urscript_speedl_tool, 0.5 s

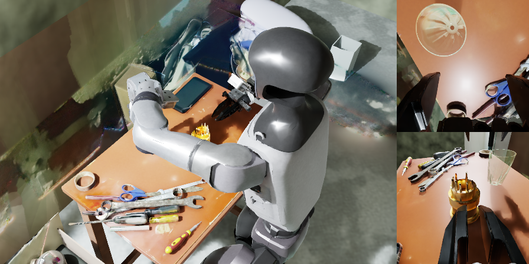R 42 980 912, -77 22 -60, -61 2 79, 12. L -140 946 820, 1 100 -1, 56 -1 -83, 71. Camera 1049, -1 75 66, 100 1 0

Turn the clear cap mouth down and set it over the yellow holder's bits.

speedl(in_tool([0.000, 0.000, 0.000, 0.00, 0.00, 0.00]), a=5) # right
rq_move(218) # right
speedl(in_tool([0.016, -0.011, -0.017, 0.04, 0.12, -0.25]), a=5) # left
rq_move(29) # left
